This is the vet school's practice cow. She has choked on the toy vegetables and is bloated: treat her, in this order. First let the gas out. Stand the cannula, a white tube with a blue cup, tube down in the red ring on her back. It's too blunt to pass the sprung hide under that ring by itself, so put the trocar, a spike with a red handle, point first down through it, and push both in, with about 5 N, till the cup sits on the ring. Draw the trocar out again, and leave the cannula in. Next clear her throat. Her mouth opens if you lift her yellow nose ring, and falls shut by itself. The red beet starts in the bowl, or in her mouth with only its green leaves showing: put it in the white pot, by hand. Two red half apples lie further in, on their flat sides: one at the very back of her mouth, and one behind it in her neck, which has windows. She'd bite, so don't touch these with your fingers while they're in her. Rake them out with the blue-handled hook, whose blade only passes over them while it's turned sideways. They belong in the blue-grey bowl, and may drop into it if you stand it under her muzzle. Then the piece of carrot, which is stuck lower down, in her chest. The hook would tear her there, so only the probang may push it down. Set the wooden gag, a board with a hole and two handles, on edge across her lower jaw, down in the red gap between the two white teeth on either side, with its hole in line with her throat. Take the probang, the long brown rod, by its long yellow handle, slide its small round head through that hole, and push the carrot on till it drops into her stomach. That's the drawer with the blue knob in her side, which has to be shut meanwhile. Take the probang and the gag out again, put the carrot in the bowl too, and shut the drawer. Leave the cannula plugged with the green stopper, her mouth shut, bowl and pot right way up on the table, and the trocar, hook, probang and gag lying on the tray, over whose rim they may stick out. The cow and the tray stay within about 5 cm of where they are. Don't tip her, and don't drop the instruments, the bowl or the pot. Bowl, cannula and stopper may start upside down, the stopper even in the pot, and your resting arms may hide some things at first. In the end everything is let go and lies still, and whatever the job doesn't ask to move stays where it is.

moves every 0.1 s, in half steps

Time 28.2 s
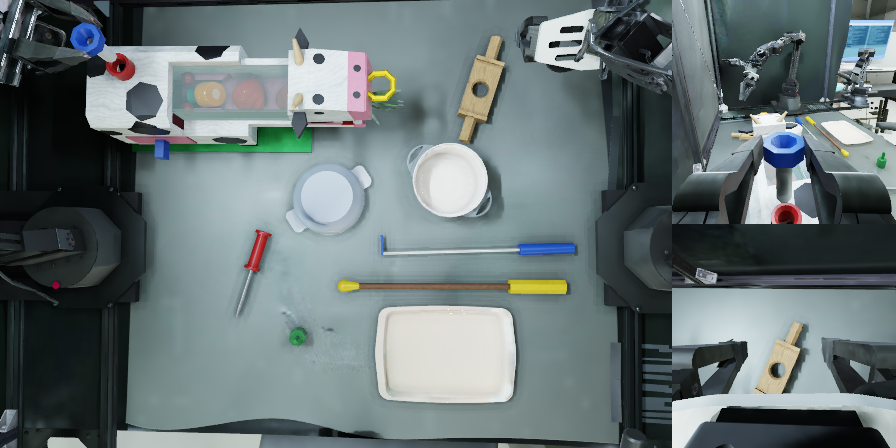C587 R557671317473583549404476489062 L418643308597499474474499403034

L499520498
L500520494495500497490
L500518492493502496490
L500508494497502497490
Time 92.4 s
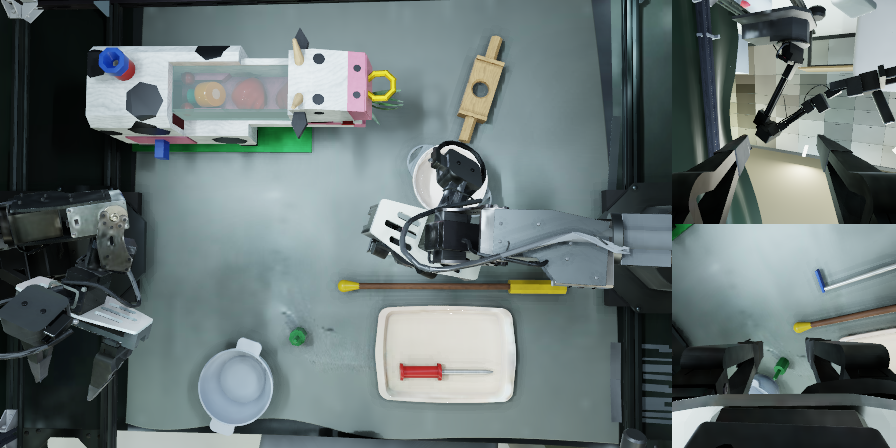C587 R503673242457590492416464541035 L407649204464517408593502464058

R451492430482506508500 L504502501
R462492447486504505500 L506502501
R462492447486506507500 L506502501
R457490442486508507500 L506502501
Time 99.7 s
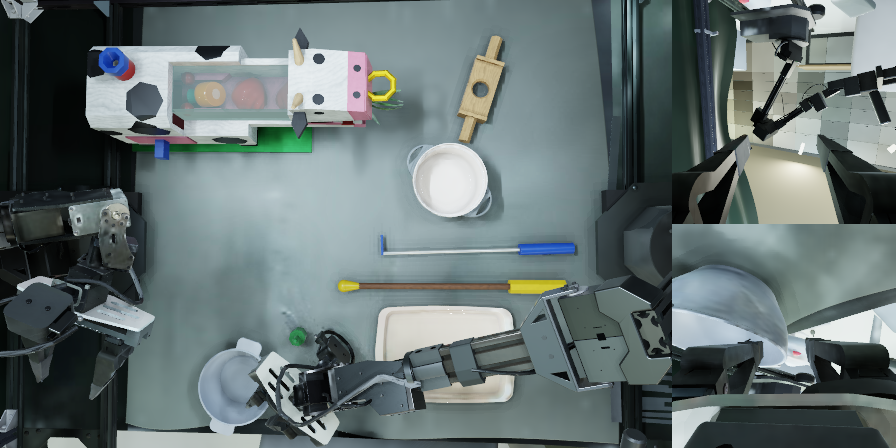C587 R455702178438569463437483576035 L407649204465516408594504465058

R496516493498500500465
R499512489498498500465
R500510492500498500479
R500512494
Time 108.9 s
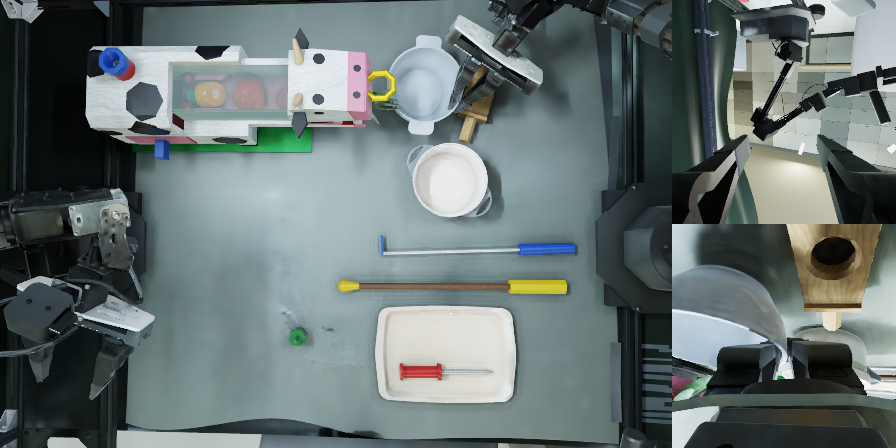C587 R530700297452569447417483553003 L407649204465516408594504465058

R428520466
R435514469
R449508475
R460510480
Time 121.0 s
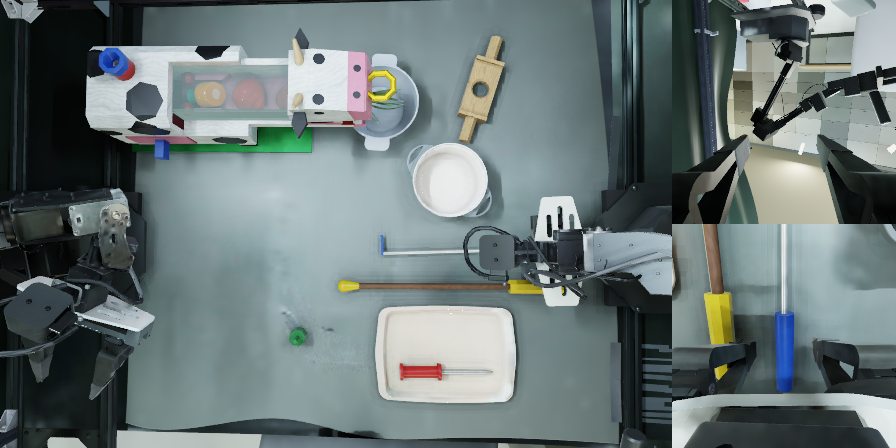C587 R568706244502600499502499400047 L407649204465516408594504465058

R512530501
R512522501
R512520501
R513520499
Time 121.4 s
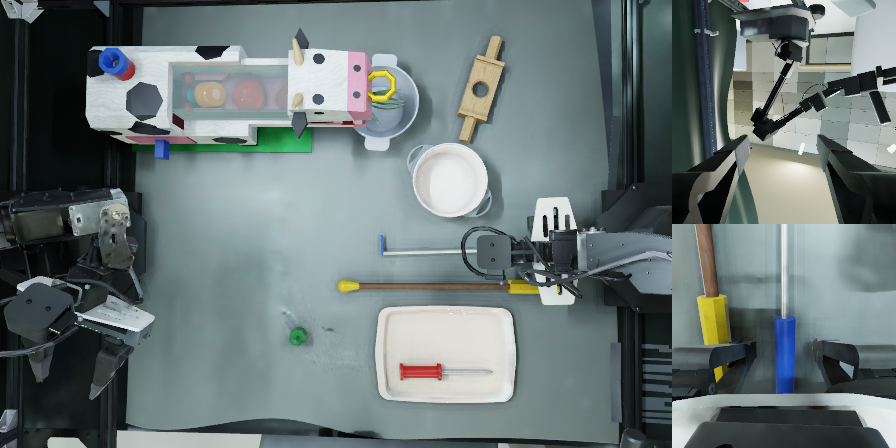C587 R568709244502600499502499400047 L407649204465516408594504465058

R515522500
R514518501
R514512501500502498460
R514508501500502498460
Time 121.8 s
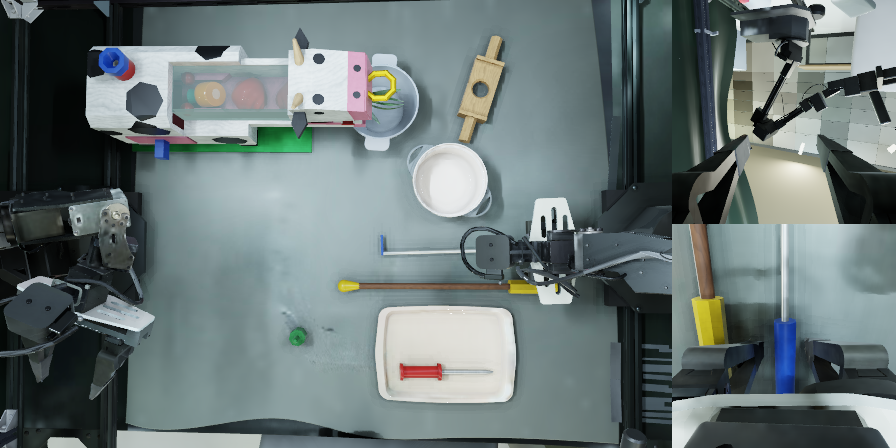C587 R568711244502600499502499400026 L407649204465516408594504465058

R514506501500502498467
R514506501499502498483
R514506501499502498483
R513506499500502498483
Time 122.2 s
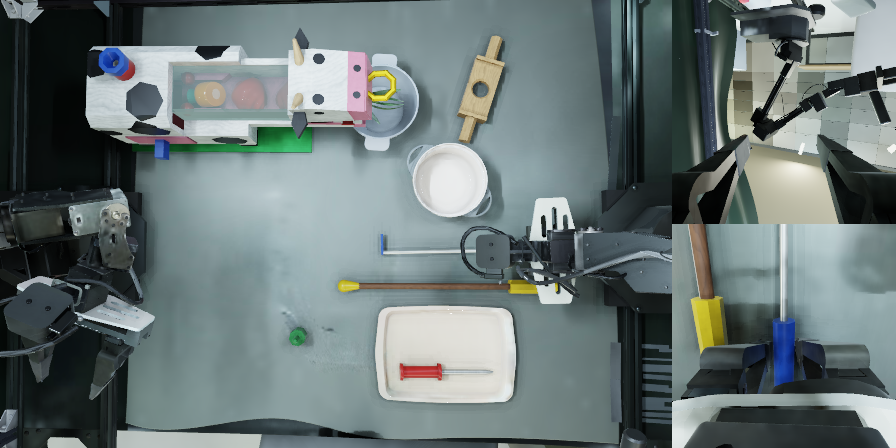C587 R568711244502600499501499400018 L407649204465516408594504465058

R510504500
R506502500500500500490
R506502500
R506502500
R506502501
R508502500
R508502500
R508502500
R508502500
R508502500
R508502500
R508502500
R508502500
R508502500
R508502500
R508502500
R508502500
R508502500
R508502500
R508502500
R508502500
R508502500
R508502500
R508502500
R508502500
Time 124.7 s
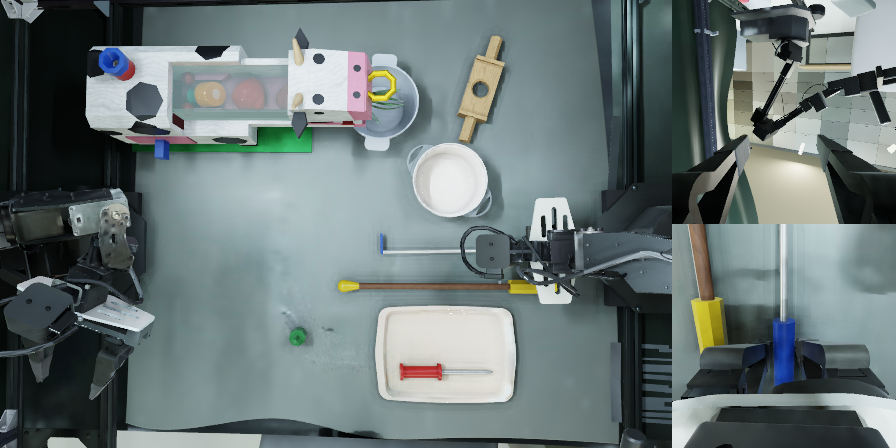C587 R568711244501600499501499400018 L407649204465516408594504465058

R508500502
R508502502
R504502501
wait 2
R502476500
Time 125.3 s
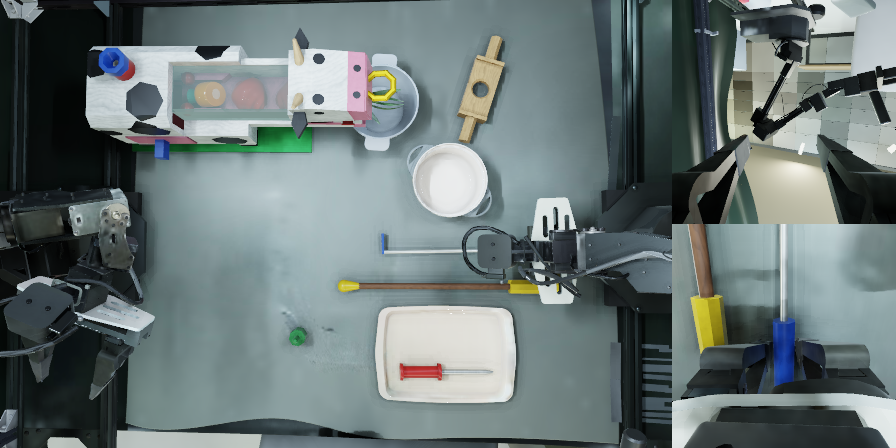C587 R568711244502600499501499400018 L407649204465516408594504465058

R500452500
R485432500
R473424501500498502490
R448434503500492502490
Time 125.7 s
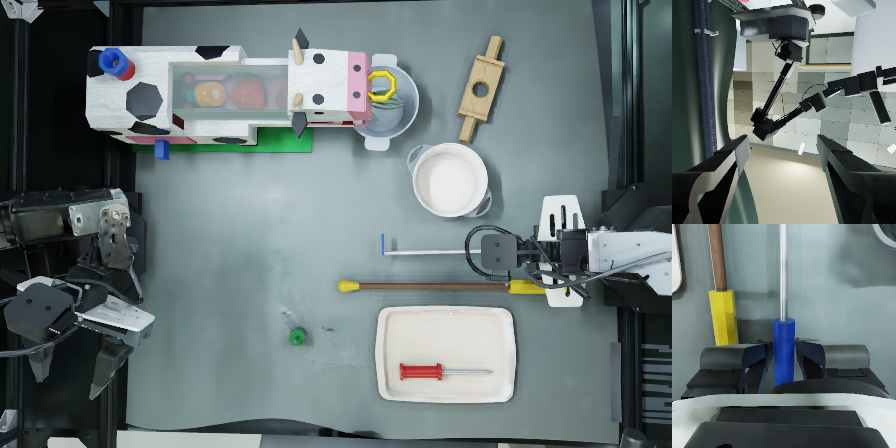C587 R567701244503600499503499400018 L407649204465516408594504465058

R429446505500490502490
R425460504500490500490
R420470507500490500490
R416476508500488500490
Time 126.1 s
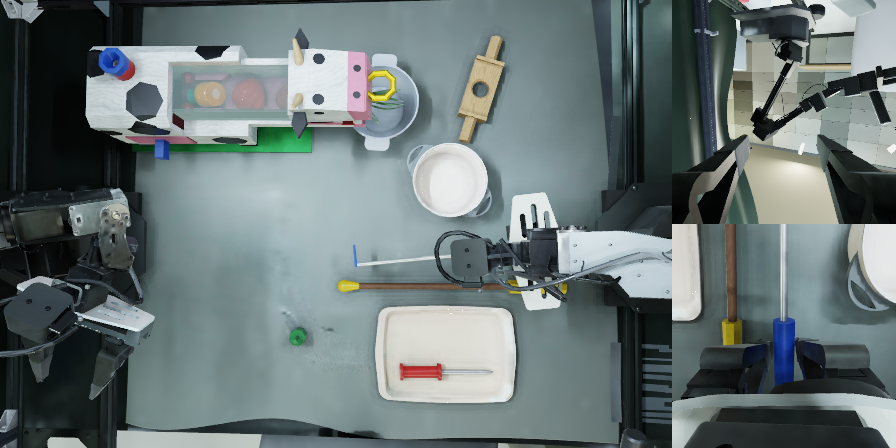C587 R555695244503600499510499401018 L407649204465516408594504465058

R409480508500486500490
R430484507500490502490
R430486507500490502490
R422486507500490502490
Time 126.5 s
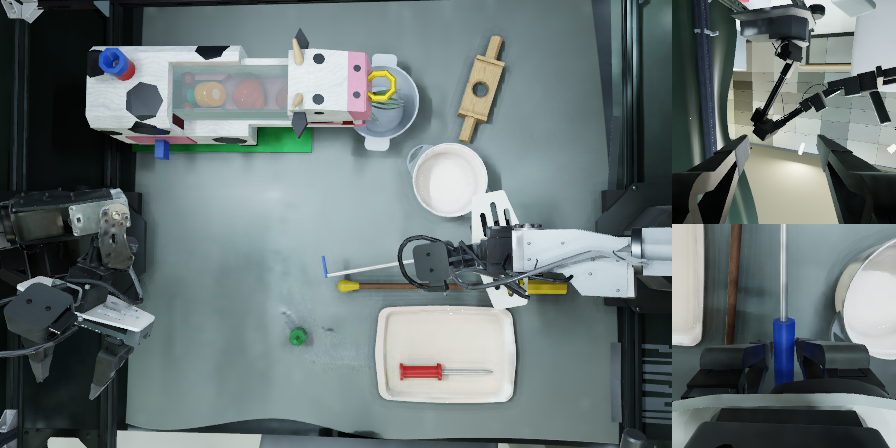C587 R543693245504600499518499402018 L407649204465516408594504465058

R409484508500488502490
R430486507500492502490
R430488509500492502490
R419488509499488504490
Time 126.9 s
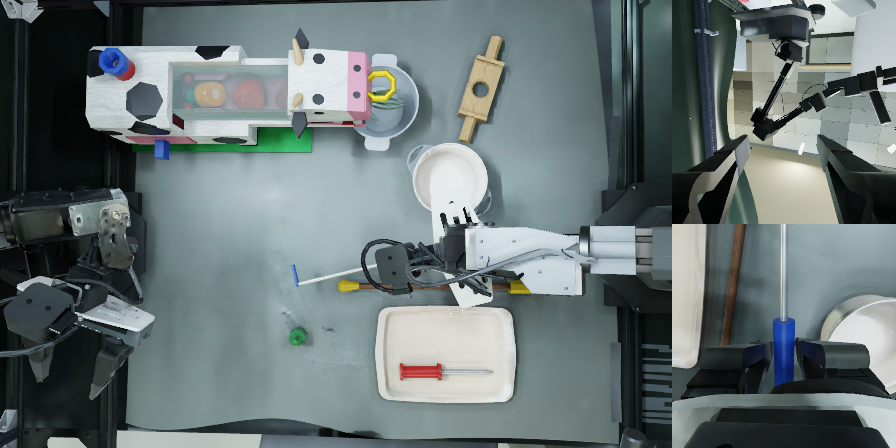C587 R531693246505600500525498403018 L407649204465516408594504465058

R409486510499486504490
R430486509499492504490
R430486509499492504490
R419486509499488504490
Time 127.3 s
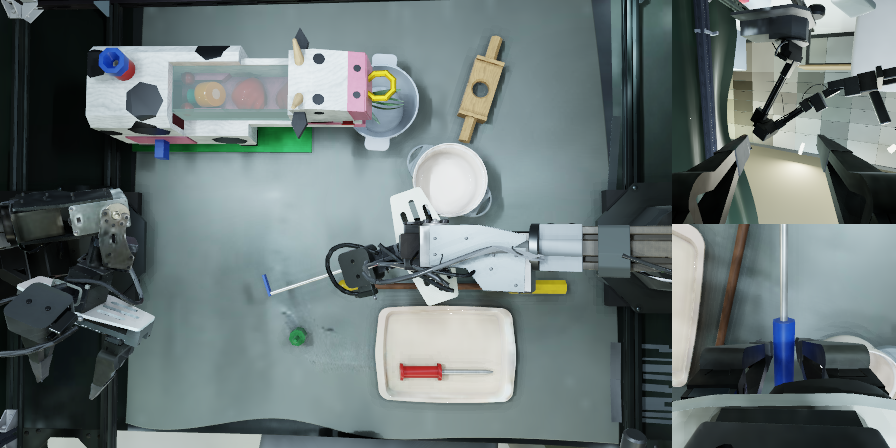C587 R519693247505600500532498405018 L407649204465516408594504465058

R409486510499486504490
R430486507499492504490
R430486507499492506490
R419488511500488506490
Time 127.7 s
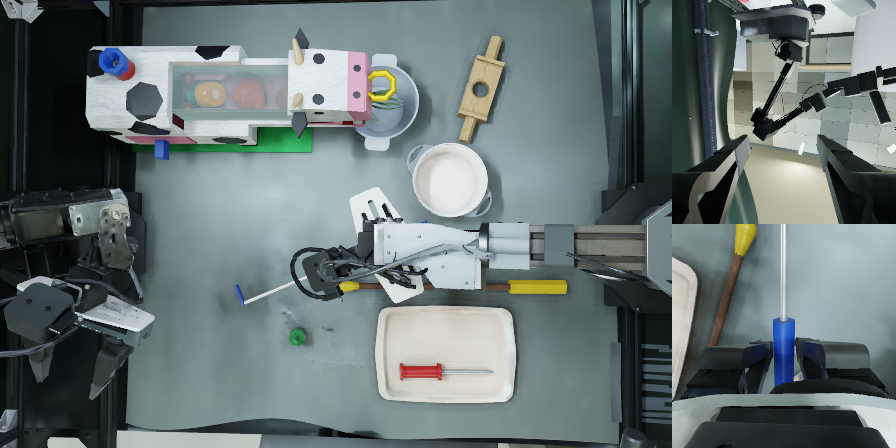C587 R507693247505600500539498408018 L407649204465516408594504465058

R408490512500486506490
R432486510500490506490
R434494510500492508490
R425502510498490508490
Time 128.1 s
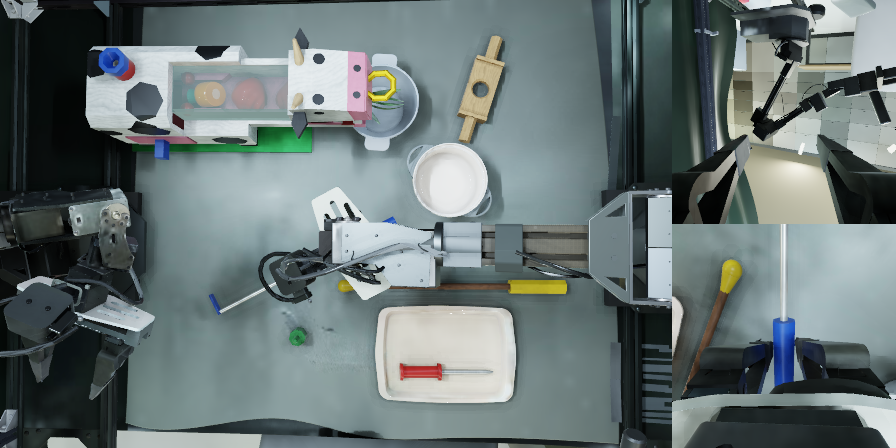C587 R495696248504600501546499411018 L407649204465516408594504465058

R434504510498490508490
R452514509499494506490
R466522506500496506490
R474518504500498508490
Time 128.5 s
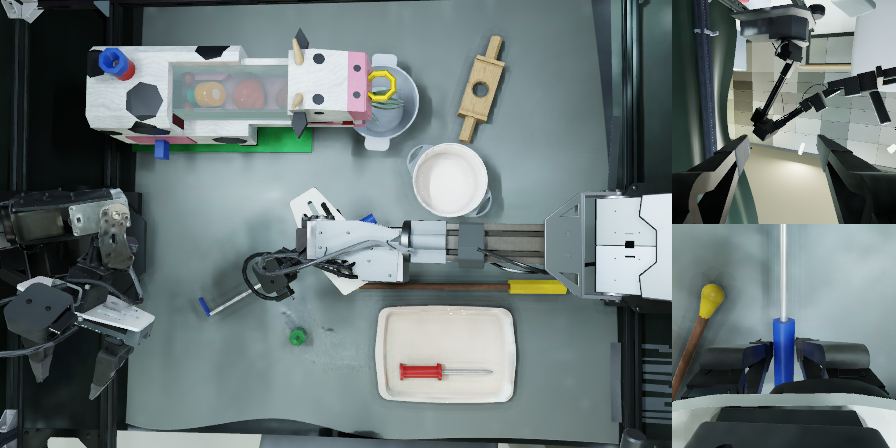C587 R489702249504600501550498413018 L407649204465516408594504465058

R482512506500500508490
R489508503
R497510503500500502490
R497506503
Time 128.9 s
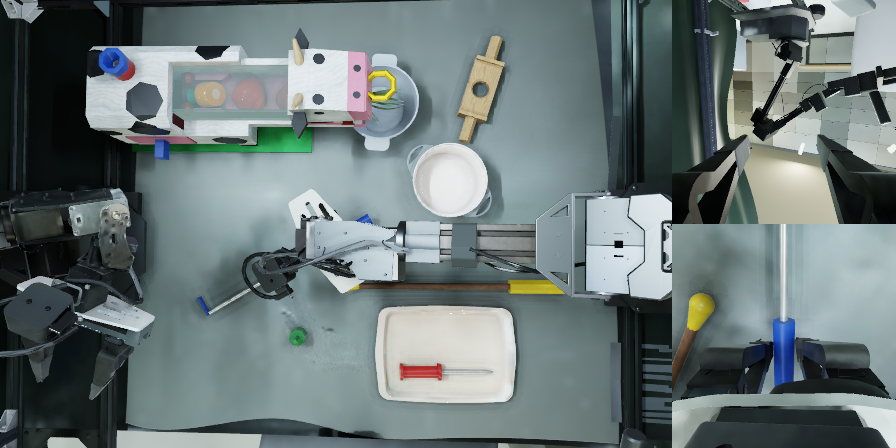C587 R488707249503600501550499413018 L407649204465516408594504465058

R497502503
R497502503
R497500505
R495502503
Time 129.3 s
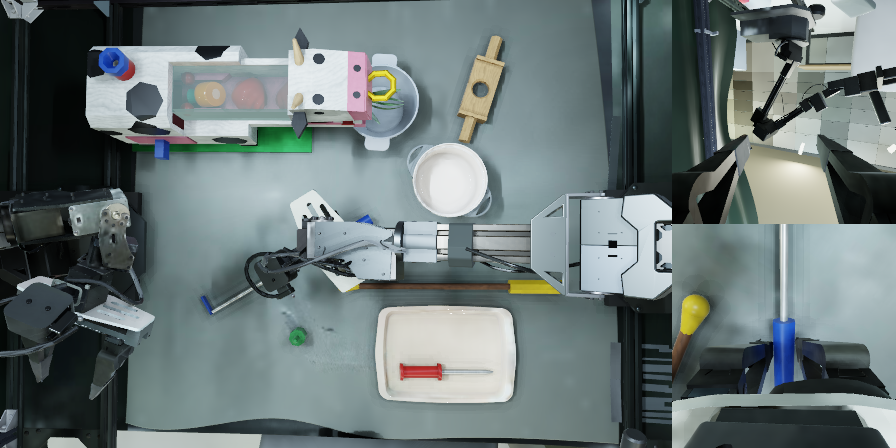C587 R488710249503600501550499413018 L407649204465516408594504465058

R495494505
R493490502499500504524
R494486500499500504524
R494486500499500504519
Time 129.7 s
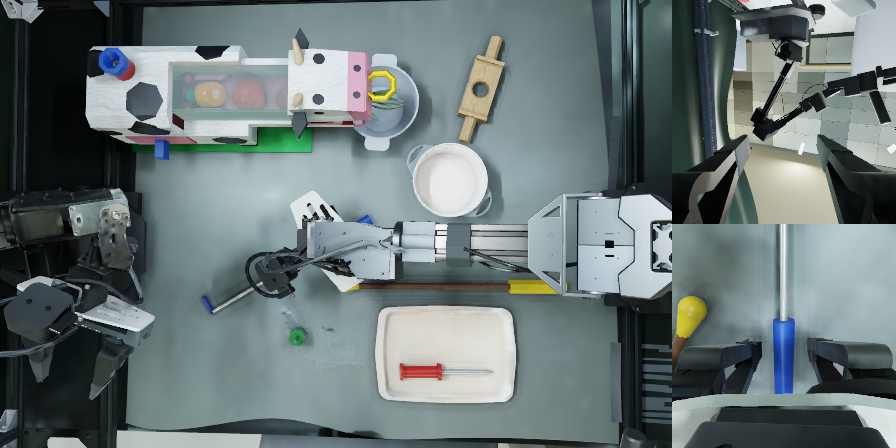C587 R488711249503600501550499413038 L407649204465516408594504465058

R493486502
R493484502
R493482502
R493484502
R493482502
R494482500
R494480500
R493480502
R493482502
R494484500
R493484502
R491480502
R491480502
R493484502
R493482502
R492480500
R493482502
R494482500
R491480502
R494480500
R494482500
R492480500
R493480502
R493482502
R491458502 L516500510506494501500
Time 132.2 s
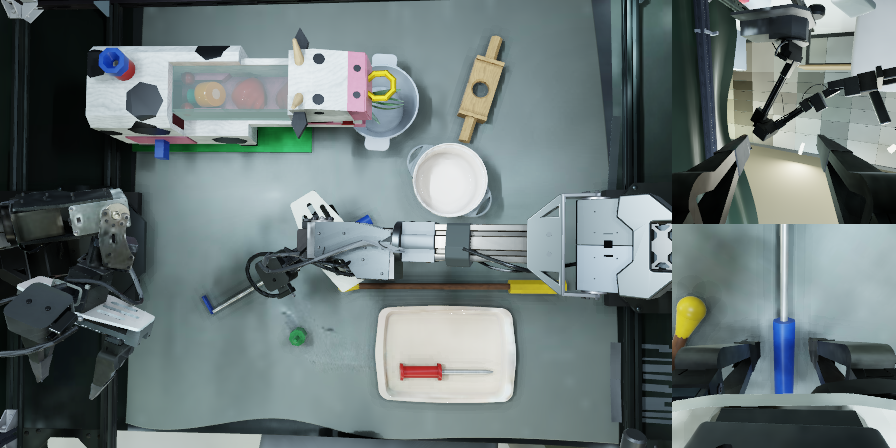C587 R488711249504600501550499413040 L407649204465516408594504465058

R492434500 L532498522511488505500
R494414500 L552496540517480506500
R492396500500500508500 L564496551520476509500
R489406501500500510500 L551496542517480506500
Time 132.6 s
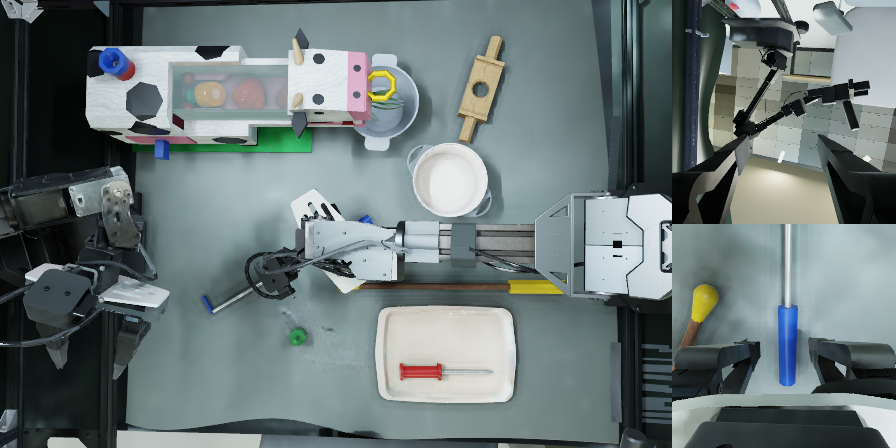C587 R490704249507600501550497413040 L415649210474523406596513477058

R514416501498500508500 L551494544517480506500
R539424501499500506500 L556494547519478507500
R541432502499500506500 L553494544517480506500
R553444501 L551494544517480504500
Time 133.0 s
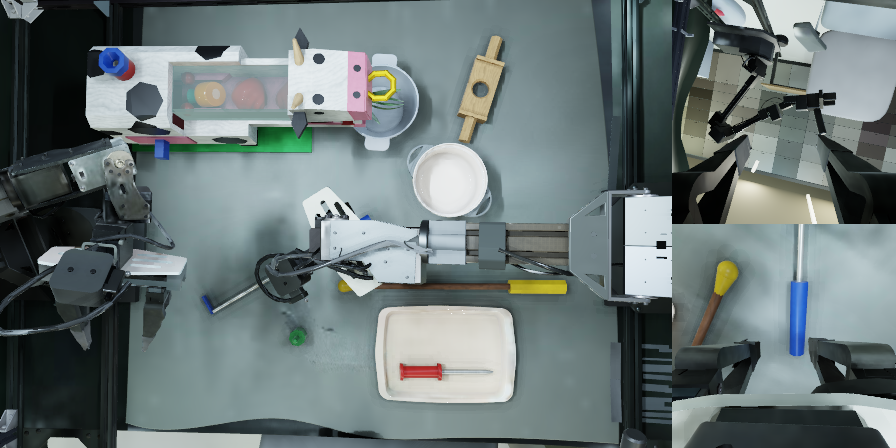C587 R496697249507600500550497414040 L424648217484531406597520490058

R565452502 L549494545517480504500
R576454502499500504500 L552494548519478507500
R551462502 L537494534514486503500
R553468503 L536494536514486503500
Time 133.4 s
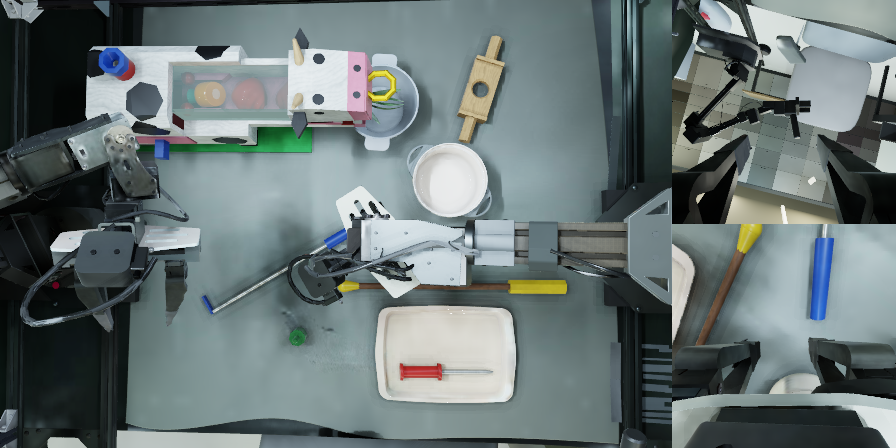C587 R508694248508600500551496414040 L430647223492538408597526502058

R563472503 L541494541516482504500
R576466502 L550492549517478504500
R553472503 L538492536514484501500
R555474503 L536492536514486501500
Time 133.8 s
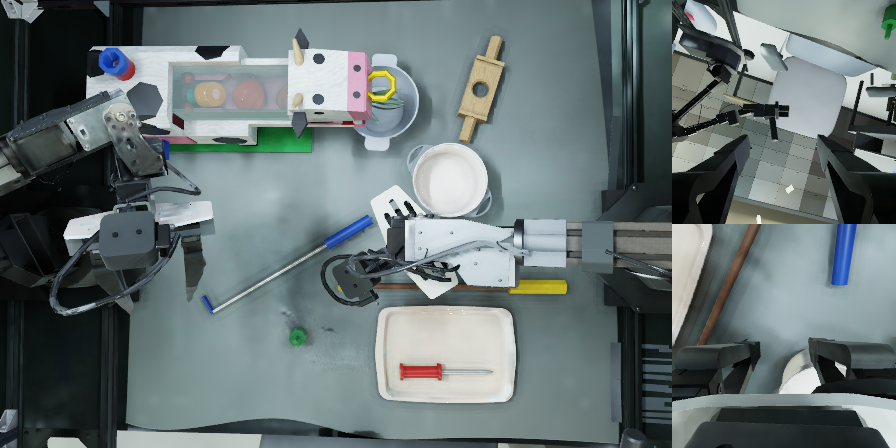C587 R519692248508600500551496414040 L437647229500545411594530515058

R565478502 L541492541516482504500
R578478503 L549490551517478504500
R555480503 L536492538514484501500
R555482503 L536492538514484501500
